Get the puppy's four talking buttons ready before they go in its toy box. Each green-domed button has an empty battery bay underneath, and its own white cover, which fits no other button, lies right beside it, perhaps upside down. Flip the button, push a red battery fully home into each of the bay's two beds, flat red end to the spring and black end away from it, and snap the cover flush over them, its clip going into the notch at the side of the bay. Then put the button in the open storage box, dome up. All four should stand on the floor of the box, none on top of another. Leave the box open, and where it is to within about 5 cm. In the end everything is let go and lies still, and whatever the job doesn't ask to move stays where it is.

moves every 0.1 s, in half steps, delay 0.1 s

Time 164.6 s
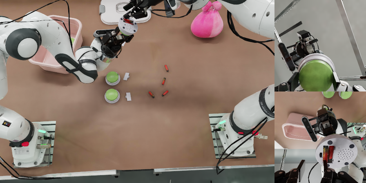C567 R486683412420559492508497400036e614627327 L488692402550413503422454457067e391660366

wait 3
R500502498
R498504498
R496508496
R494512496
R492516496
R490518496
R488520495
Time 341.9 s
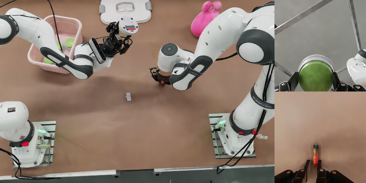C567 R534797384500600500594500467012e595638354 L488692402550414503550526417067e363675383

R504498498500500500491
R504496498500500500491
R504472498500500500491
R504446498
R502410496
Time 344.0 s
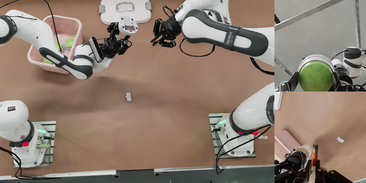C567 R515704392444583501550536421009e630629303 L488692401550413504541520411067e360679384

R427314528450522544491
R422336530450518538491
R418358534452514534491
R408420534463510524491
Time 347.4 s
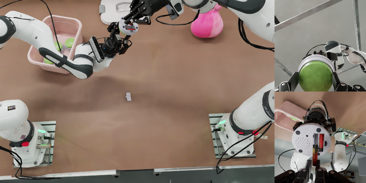C567 R487678397421560484530514406009e620626320 L488692402550413504542520412067e357682386

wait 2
R500504500
R500508500
R500512502
R500514504500498498491
R498516504
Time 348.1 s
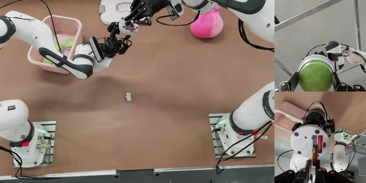C567 R488679397422560484530514406009e621626319 L488692402550413504542520412067e357682386

R496516506
R494518506
R492520506
R492516508
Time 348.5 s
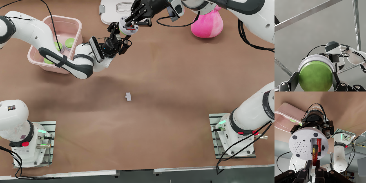C567 R488680396422561484530513406009e621626319 L488692402550413504542520412067e357682386

R490512508
R490508510
R490506510
R490506510
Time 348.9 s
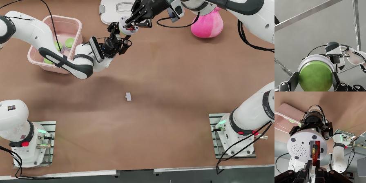C567 R489681396423561483531513406009e620626320 L488692402550413504542521412067e357682385

R490506510
R490506510
R490504510
R490504510
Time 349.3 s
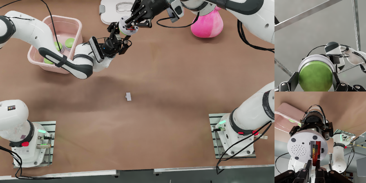C567 R488682396422561483531514406009e620626320 L488692402550413503542521412067e357682385

R492500508
R494498508
R496496506
R496496504
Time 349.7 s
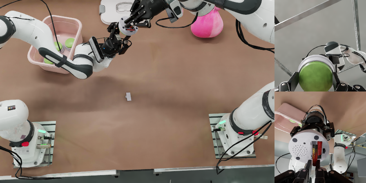C567 R488682397422561484531514406009e620626321 L488693402550414503542521412067e357682385

hold
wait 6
R504500500
R506502500
R508504502
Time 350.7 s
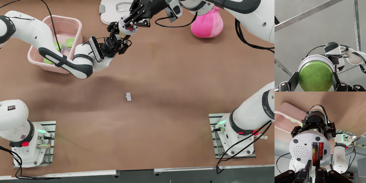C567 R487682397422560484531514406009e619626321 L488692402550413503542521412067e357682385

R510506502
R510506502
R510506502
R510506502500500500514
R510506502500500500514
R510504502500500500514
R510504500500500500505
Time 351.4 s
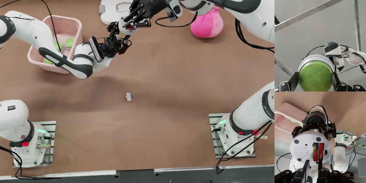C567 R488682398422560484531514406020e619626321 L488692401550413503542520412067e357681385

R506504492 L500504504
R505504484496500500500 L500504504
R505502482 L500504506
R503500484496502500500 L500504506
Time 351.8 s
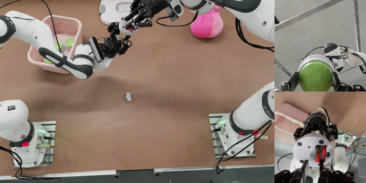C567 R488683399422560484531514406023e619626321 L488692401550413503542520411067e358681385

R503496486496502500477 L500502506
R503494486498502500477 L500502506
R503494486498502500479 L500502504
R503494488498504500493 L500500504
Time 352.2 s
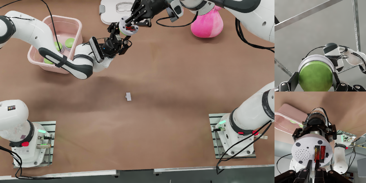C567 R488683398422561483531514406003e619626321 L488692401550413503542521411067e358682385

R503496488
R501498488
R498500492
R496502496
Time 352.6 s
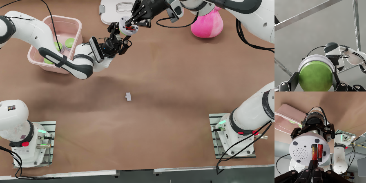C567 R489683397422561483530513406000e620626321 L488692401550413504542521412067e358682385

R496504500
R496502502
R496502504
R496500504
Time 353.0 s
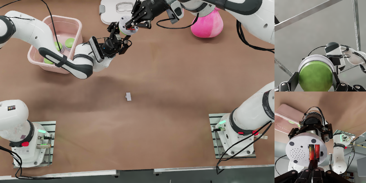C567 R489683396423561483531512406000e620626320 L488692402550413503542521412067e358682385

R496500504
R496500506
R498500504
hold
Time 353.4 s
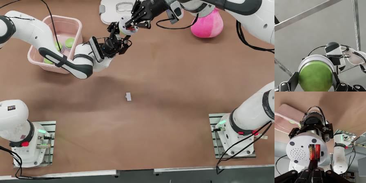C567 R488683396422561484530513405000e620626320 L488692402550413503542521412067e358682385

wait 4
R500502500
R500504500
R498506500
R496510500
R494514500
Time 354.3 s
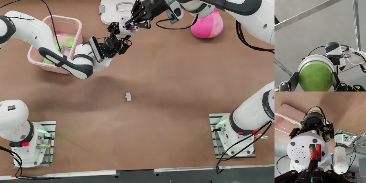C567 R488683397422560484529513405000e620626320 L488692402550414503542521412067e358682385

R492516500
R490518500
R488520499
R488520499
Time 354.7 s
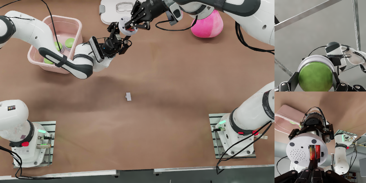C567 R488685396422560485528513405000e620626320 L488692402550414503542521412067e358682385

R488520501
R488518501
R490516504
R490516504
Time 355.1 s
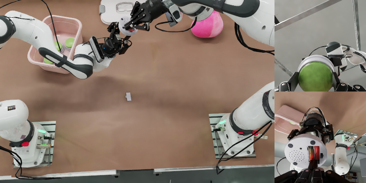C567 R487686396422560485528512405000e620626320 L488692402550414503542521412067e358682385

R490514504
R490514504
R492510506
R492510504
R492508504
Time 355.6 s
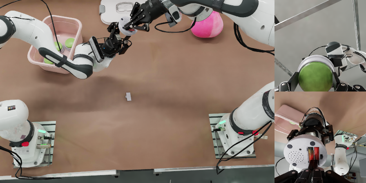C567 R487686396422560485528513405000e620626320 L488693402550414504542521412067e358682385

R492506504 L500496498
R492504502 L500496498
R492504502 L500494498
R492504502 L500494498
R492504502 L500494498
R492504502 L500494498
R492504502 L500496498
R494506502 L500496498
R494506502 L500496498
R494506502 L500496498
R498498502 L500498498
R504490502
R514478503
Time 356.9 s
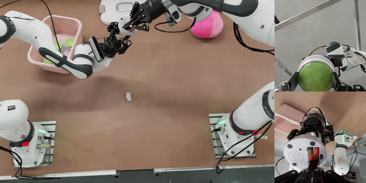C567 R487686396422560485529514405000e619626320 L488692402550413504542520412067e357682385

R524468503 L502500496
R552452505 L496498498504496502490
R578438508 L490496502508488504490
R602434505498496498540 L478492509514476507490e471476489
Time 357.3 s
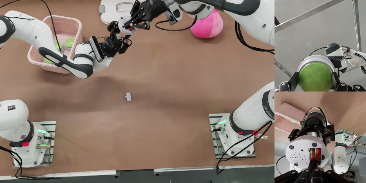C567 R488684397421559484529514405000e620626320 L488690401549413503543521412067e357681385

R618432502498492500540 L465490516519466511490e459460480
R599480489496484500540 L453488520521460515490
R577532478494478502540 L449488518523456519490
R552590466490470504539 L447488513525456521490
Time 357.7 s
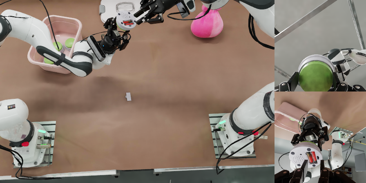C567 R499678398420557479533512406031e624626318 L485685403547412503557528423067e354680384

R532624463486464507527 L451488510525454523490
R518634465481462515516 L460494506521462523490
R509634470479462519500 L468500504519468521490
R503632472481466515500 L478510505511478519490
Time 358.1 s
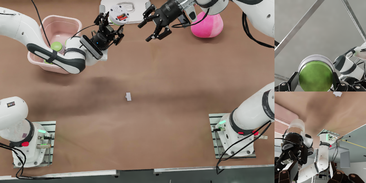C567 R504697393424552463549509413064e621627324 L479679404549413503570538440067e348673380

R499626470483468511500 L484518507505486516490
R494622466488476497500 L490522508501492514490
R488616461493482488500 L490524510499494512490
R478612457499492470500 L489524512497494512490
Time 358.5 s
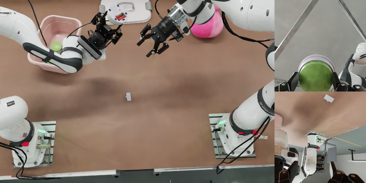C567 R503721388429547448561504421064e611629338 L478678403552414502572543446067e347668378

R474616455508500454500 L489522512498494510490
R470622449517512433500 L490520510500496510490
R471622443524520419500 L492514506500498508490
R471618443532530413500 L496508502
